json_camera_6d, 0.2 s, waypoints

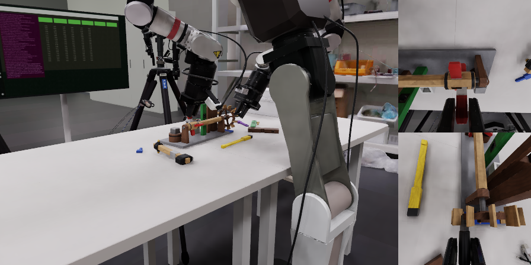R 169 -76 1324, -50 86 -8, -74 -38 56, 15. L -28 -72 1141, -24 87 43, -65 19 -74, 15. Camera 316, 0 -97 -24
{"right": {"position": [0.169, -0.076, 1.324], "rotation": [-0.449, -0.344, -0.825, -0.738, -0.378, 0.560], "gripper": 0.015}, "left": {"position": [-0.028, -0.072, 1.141], "rotation": [0.723, 0.456, -0.519, -0.648, 0.185, -0.739], "gripper": 0.015}}

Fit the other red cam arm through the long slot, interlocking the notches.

{"right": {"position": [0.169, -0.076, 1.324], "rotation": [-0.448, -0.343, -0.825, -0.737, -0.380, 0.559], "gripper": 0.009}, "left": {"position": [-0.028, -0.069, 1.141], "rotation": [0.723, 0.453, -0.521, -0.648, 0.187, -0.738], "gripper": 0.000}}
